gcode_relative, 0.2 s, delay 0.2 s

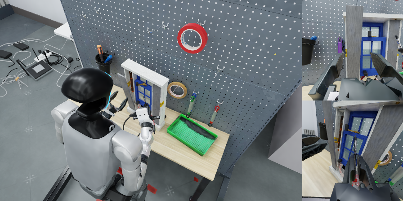R 287 -30 241, 84 54 7, 51 -82 25, 5. L 280 115 231, 90 -14 41, -16 -99 1, 65. Camera -223 -360 1014, 55 32 -77, 51 -86 0

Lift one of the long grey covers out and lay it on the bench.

T1 G91 G1 X1.7 Y-13.2 Z-2.4 A-7.6 B-0.8 C-2.5 S0.0
T2 G91 G1 X0.0 Y0.0 Z0.0 A0.0 B0.0 C0.0 S66.4
